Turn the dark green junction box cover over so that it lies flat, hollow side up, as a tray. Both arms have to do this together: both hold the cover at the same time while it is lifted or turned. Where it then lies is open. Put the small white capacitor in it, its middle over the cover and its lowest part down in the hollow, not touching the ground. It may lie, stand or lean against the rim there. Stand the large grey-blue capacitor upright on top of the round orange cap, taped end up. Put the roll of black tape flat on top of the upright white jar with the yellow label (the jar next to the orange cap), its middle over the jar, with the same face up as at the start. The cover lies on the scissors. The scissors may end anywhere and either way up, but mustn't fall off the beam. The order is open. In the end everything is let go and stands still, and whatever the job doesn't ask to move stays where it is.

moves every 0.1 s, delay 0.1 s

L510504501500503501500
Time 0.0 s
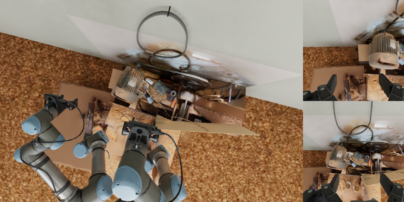C587 R495670236513587547597498477087 L376743267512586549597501475088

L521509502499507501500
L535515504499511502500
L539517504499513502500
L552522505499516504500
L560526506498519504500
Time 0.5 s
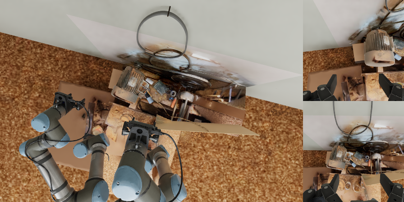C587 R495670236513587547597498477087 L388748269516587546592503462088

L569529507498522504500
L569529507498522504500
L570530507498523505500
L570530507498522505500
L570530507498522505500
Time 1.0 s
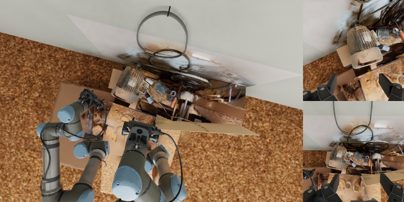C587 R495670236513587547597498477087 L418761272524590537574508434088

L570528507498522504500
L569529507498523504500
L569528507498523504500
L570528507499522505500
L570529507498522505500
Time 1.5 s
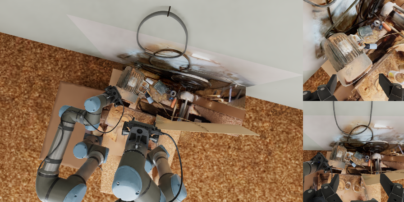C587 R495670236513587547597498477087 L449774275528593524546509412088

L569529507498522504495
L569529507498522504495
L570529507499522504494
L570530507498523505500
L569529507498523505500
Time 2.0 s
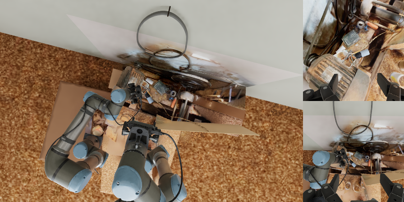C587 R495670236513587547597498477087 L481787278528595512513509401082

L569529506498522505500
L569530506498522504500
L569531507498522504500
L566535507498522504500
L565539506498521504500
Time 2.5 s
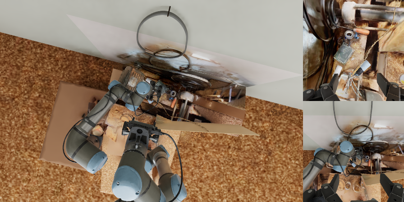C587 R495670236513587547597498477087 L512801281523597500478505403082

L559546506498520504500
L556551505498519504500
L549557505499517504500
L546561505499516503500
L540564505499514503500
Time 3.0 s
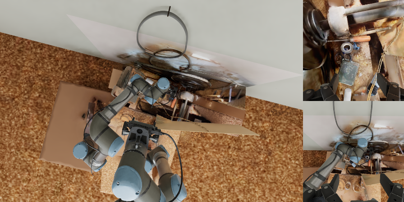C587 R495670236513587547597498477087 L537822284516598492450501413082

L537566504499513503500
L533562503499512503500
L530557503499511502500
L521541502499508501500
L514528501499505501500
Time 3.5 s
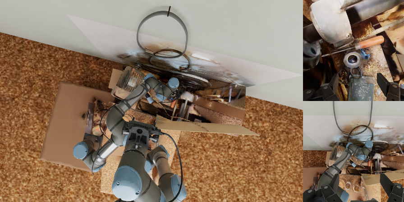C587 R495670236513587547597498477087 L552849286510599488434498425082

L506512500
L504506500
hold
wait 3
L502508498500498500500
L503514497500495501500
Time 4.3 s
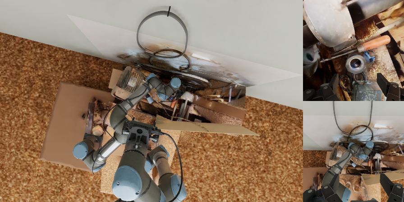C587 R495670236513587547597498477087 L555854286509599487432497427082

L504526495499492501500
L505532494499491501500
L505533495499494501500
L504530495
L502524497
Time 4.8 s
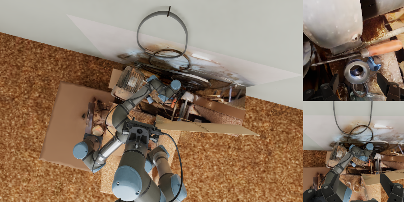C587 R495670236513587547597498477087 L557866284509599487440495420082

L502520497
L500512498
L500506499
L499500500500500500460
L500498501501500500460
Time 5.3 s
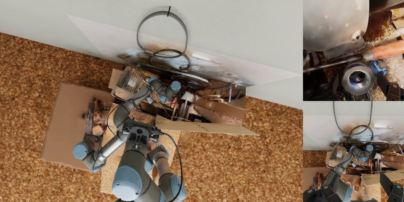C587 R495670236513587547597498477087 L557872283509599487440495420082

L500498500501500500460
L501496501501500499460
L500496500500500499460
L500496501500500499460
L500496501500500500460
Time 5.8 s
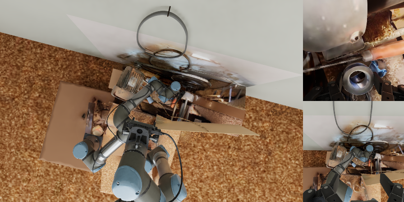C587 R495670236513587547597498477087 L557872282509599487440495420065

L500497501
L500497501
hold
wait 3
L497494501
L495487502
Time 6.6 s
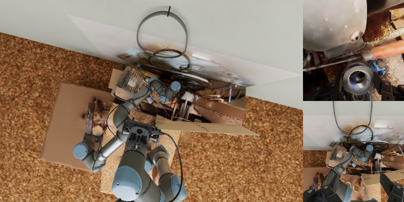C587 R495670236513587547597498477087 L557871283509599487440495420065

L487469504
L481456505
L467445502500495500490
L459443499500491500490
L446451492500483500490
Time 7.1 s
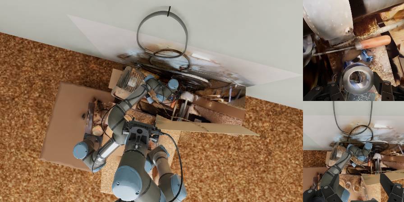C587 R495670236513587547597498477087 L549855284509599487442495419065

L440460488501479500490
L433470482501474500490
L433471482501473499490
L433473481500472499490
L433474480501472499490
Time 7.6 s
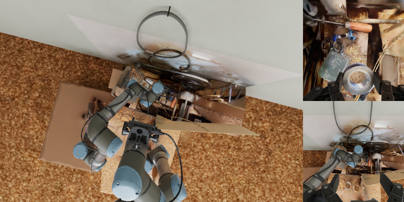C587 R495670236513587547597498477087 L521838278513599492474496403065

L436477473501471500490
L437479467501469500490
L445486455500468500490
L449490448501467499490
L459498439501468499490
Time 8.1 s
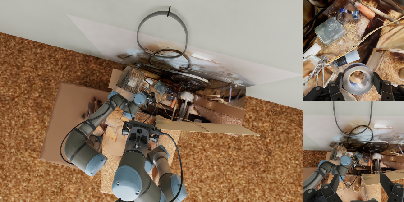C587 R495670236513587547597498477087 L493829263516599501522497402065

L463500436501468499490
L468503433500469500490
L467503433500469500490
L470510432501473500490
L472516433501477500490
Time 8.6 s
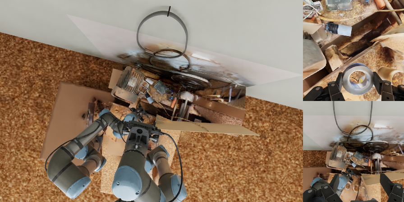C587 R495670236513587547597498477087 L476829234514599509566498425065

L479525440500486500490
L484529448500493500490
L490526464
L494519475
L497509490
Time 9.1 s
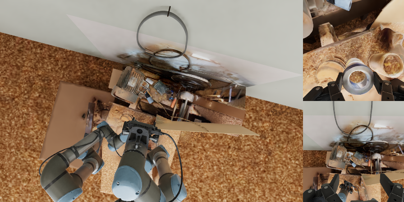C587 R495670236513587547597498477087 L468839211512598512577498437065

L499505495
hold
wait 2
L499508499
L498514499
L498518499
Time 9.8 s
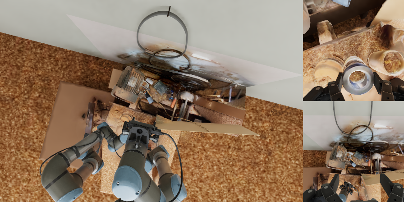C587 R495670236513587547597498477087 L467842209512598512577498437065

L498517499
L499513500
L499510500
L500505500
L499503500
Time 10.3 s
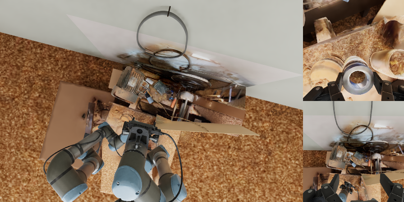C587 R495670236513587547597498477087 L467848209512598512577498437065

hold
hold
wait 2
L500500499501500500517
L500500500501500500517
L500500499500500500517
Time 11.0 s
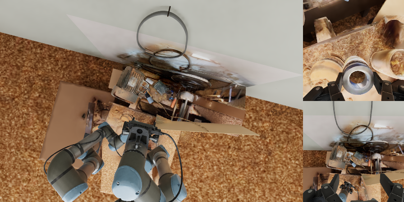C587 R495670236513587547597498477087 L467848209512598513577499437067

L500500500500500500513
L500493500
L501485501
L501466502500499500500
L502452503
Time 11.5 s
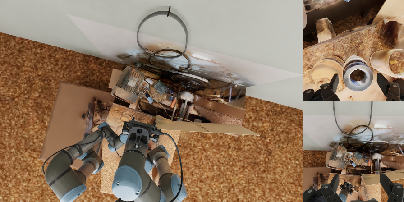C587 R495670236513587547597498477087 L466845208512598513578499437082

L510450524498490503500
L517460544497482507500
L525478563495474510500
L526489566495472511500
L530499567495470511500
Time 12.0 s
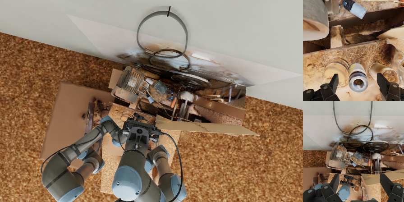C587 R495670236513587547597498477087 L473828224501599510590504456082

L533501565495469511500
L538505559494468512490
L540507556494468512490
L543511551494468512483
L543514549495468512492
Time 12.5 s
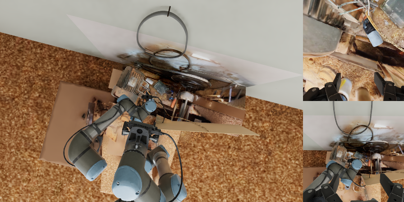C587 R495670236513587547597498477087 L489829252481598496598520502072

L540527546494469512487
L535539545495470511494
L521551535496477509494
L511553526497482506500
L501542514498490504500
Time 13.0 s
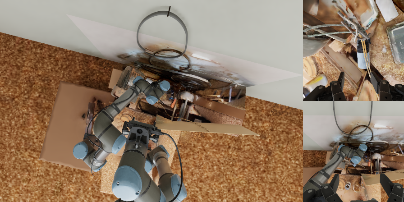C587 R495670236513587547597498477087 L505844271470593478584536541059

L500529509499494502500
L500513503
L500506502
hold
hold
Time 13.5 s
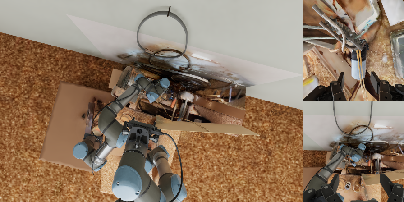C587 R495670236513587547597498477087 L505854274469592475580539546059

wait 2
L499506499503501500500
L498512497507502501500
L497522494512504502500
L497526493515505502500
L495527494511504501500
L493524496505502500500
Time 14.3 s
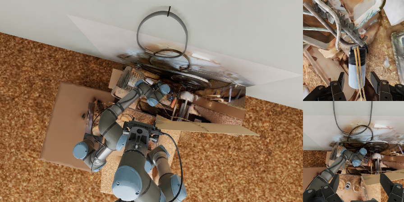C587 R495670236513587547597498477087 L503863273467594490581534548059

L494519498
L493519498
L496511498
L498505499
L500500499500501500460
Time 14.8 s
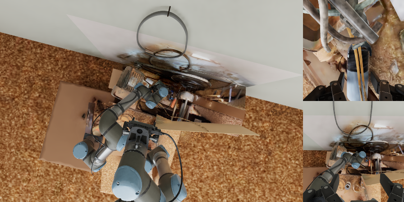C587 R495670236513587547597498477087 L501870272467594492581533548059

L500499499500501500460
L500499499500500500460
L500498499500500500460
L500498499500500500460
L500498500500500500460
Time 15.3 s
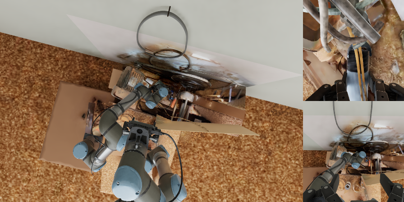C587 R495670236513587547597498477087 L501870272467594492581533548046

hold
hold
hold
hold
L505499501502500498490
L508498501503499496490
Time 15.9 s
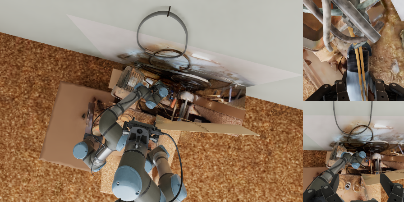C587 R495670236513587547597498477087 L501870272467594492581533548046

L516498501506498490490
L521499500508497487490
L526500501511496483490
L527501501511495483490
L524502501510496484490
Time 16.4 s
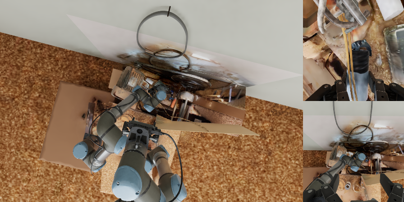C587 R495670236513587547597498477087 L509869273484599503583512554046

L522502501509496486490
L515503500507497490490
L511503500505498492490
L505502499502499497490
L502501499
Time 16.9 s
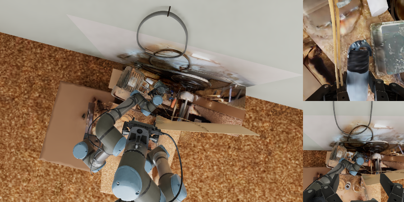C587 R495670236513587547597498477087 L517870273502599514581490558045

hold
hold
hold
L500502500500500500521
L500503500500500500521
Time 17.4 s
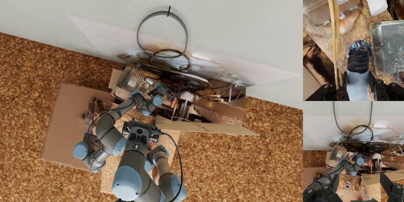C587 R495670236513587547597498477087 L518870273502599515581490558045

L498503498500500500521
L496503497500500500515
L496495496
L498485497
L499467495
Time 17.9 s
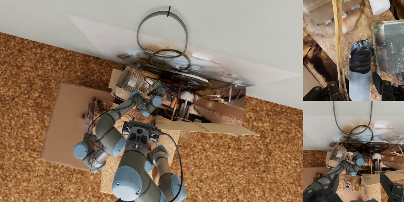C587 R495670236513587547597498477087 L517870272502599515581489558066

L499455493
L499450497495500502500
L498455502491500504500
L500476514483499507500
L500493521478498509500
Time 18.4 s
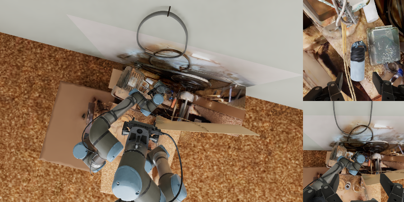C587 R495670236513587547597498477087 L516852271499600507581497559066

L501508527474498510493
L500510525475498510493
L500509519481499508492
L500507513486499506500
L499504506493500503500
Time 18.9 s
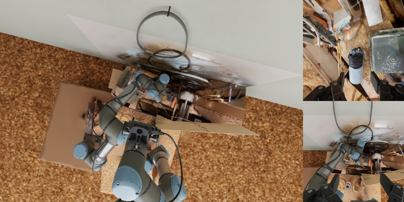C587 R495670236513587547597498477087 L517853281486595473578528557058

L499502503497500501500
L498502500
hold
hold
hold
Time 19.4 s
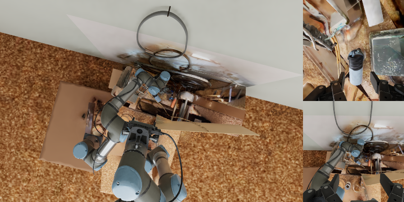C587 R495670236513587547597498477087 L517854282484594469577531555058

L499506498
L498513496500499500500
L496524492
L495530490
L495531489
L497527490500499500500
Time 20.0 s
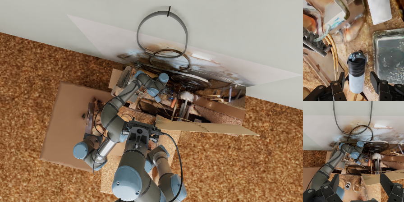C587 R495670236513587547597498477087 L515862280484594469577531556058

L498523491
L498521492
L499514495
L499508497
L500502499500500500460
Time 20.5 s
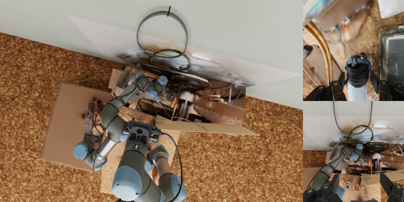C587 R495670236513587547597498477087 L514870277485594470576531557058

L500501499500500500460
L500501499500500500460
L500500499500500500460
L500500499500500500460
L500500499500500500460
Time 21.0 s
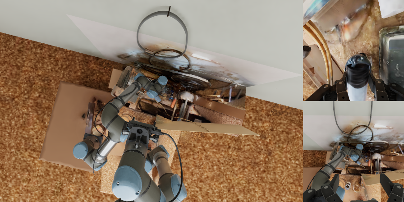C587 R495670236513587547597498477087 L514870277485594470576531557046

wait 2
L502494500
L504487500500499500490
L511468502501497501490
L516453503502495501490
L518437502503492502490
L516432499503490503490
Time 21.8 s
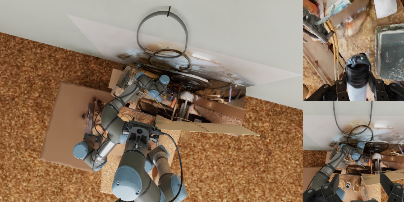C587 R495670236513587547597498477087 L518858277485594470573531560046

L502433488503479508490
L488440478503470513490
L471452467502461517490
L466461463502459518490
L461466460502457518490
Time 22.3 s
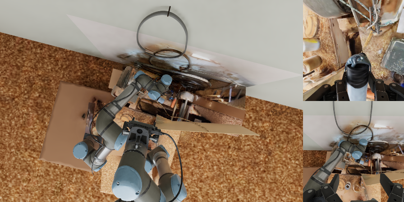C587 R495670236513587547597498477087 L514832269481592467537538585046

L461466462503457518490
L461465462502457518490
L461466462502457518490
L459470461499456518490
L457474462497456518490
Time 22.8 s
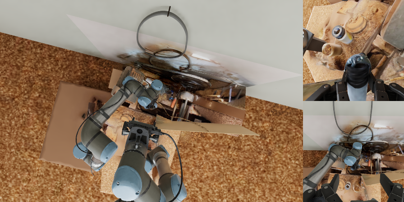C587 R495670236513587547597498477087 L497817251481588456465536587046

L455482464491456516490
L454487465488457514490
L454496468483458511490
L454501469480459510490
L453508472477459507490
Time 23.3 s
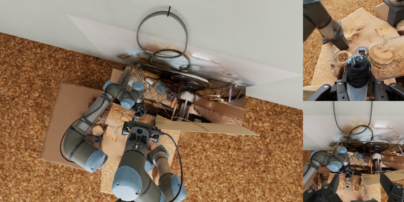C587 R495670236513587547597498477087 L477811234499575434413532538046

L453511473476460506490
L453513475476460504490
L454514476476460504490
L458520478476461502490
L463527482477463501490
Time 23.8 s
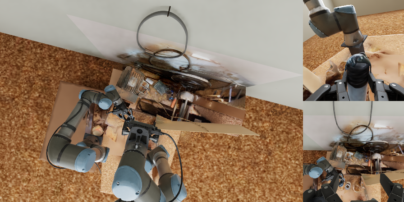C587 R495670236513587547597498477087 L456817222540548422409525468046

L472541488479468497490
L478550493481471495490
L487556498485476492490
L492556501487479491490
L497542502492486493490
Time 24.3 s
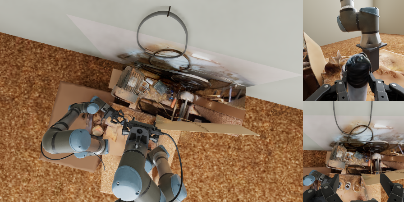C587 R495670236513587547597498477087 L445836218576523439435513425046

L498529502494491495490
L499512501498497498490
L499506500
hold
hold
